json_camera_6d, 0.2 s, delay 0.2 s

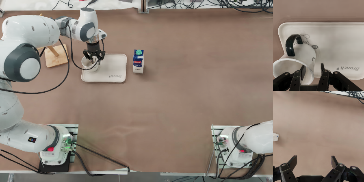R 478 -405 721, -3 32 95, 98 -17 9, 85. L -271 -191 1091, -7 63 77, 100 4 6, 39. Camera 1037, -2 -33 -94
{"right": {"position": [0.478, -0.405, 0.721], "rotation": [-0.188, -0.934, 0.305, 0.982, -0.168, 0.091], "gripper": 0.085}, "left": {"position": [-0.271, -0.191, 1.091], "rotation": [-0.003, -0.774, 0.633, 0.997, 0.044, 0.058], "gripper": 0.039}}

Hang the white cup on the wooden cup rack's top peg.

{"right": {"position": [0.478, -0.405, 0.721], "rotation": [-0.188, -0.934, 0.305, 0.982, -0.168, 0.091], "gripper": 0.085}, "left": {"position": [-0.271, -0.191, 1.091], "rotation": [-0.008, -0.774, 0.633, 0.997, 0.040, 0.062], "gripper": 0.000}}
